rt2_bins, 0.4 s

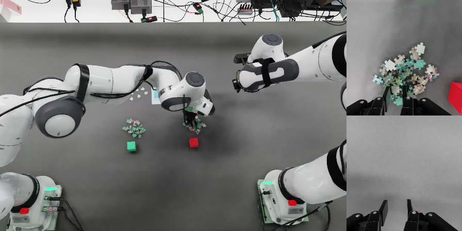R 460 -401 84, 0 0 -100, 13 -99 0, 35. L 324 -132 18, -5 -1 -100, -97 -25 5, 24. Camera -80 -29 1024, 40 -3 -92, -3 -100 2

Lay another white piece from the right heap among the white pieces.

0 128 128 128 128 128 128 154 128 128 128 128 128 128 210
